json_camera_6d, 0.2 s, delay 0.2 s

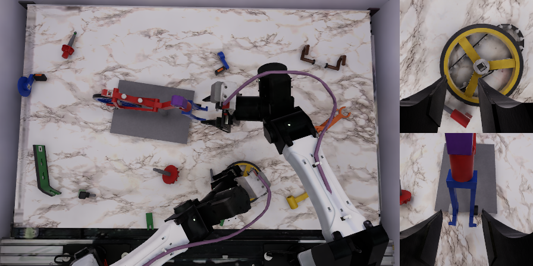R 16 -58 689, -94 -6 34, 9 -99 8, 54. L 102 133 783, 59 -35 73, 55 83 -5, 38. Camera 853, 1 -8 -100
{"right": {"position": [0.016, -0.058, 0.689], "rotation": [-0.338, -0.107, -0.935, 0.088, -0.993, 0.081], "gripper": 0.054}, "left": {"position": [0.102, 0.133, 0.783], "rotation": [0.590, -0.431, -0.683, 0.551, 0.833, -0.049], "gripper": 0.038}}

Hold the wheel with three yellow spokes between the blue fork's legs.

{"right": {"position": [0.015, -0.058, 0.689], "rotation": [-0.338, -0.106, -0.935, 0.088, -0.993, 0.080], "gripper": 0.054}, "left": {"position": [0.107, 0.166, 0.790], "rotation": [0.656, -0.323, -0.682, 0.391, 0.918, -0.059], "gripper": 0.037}}
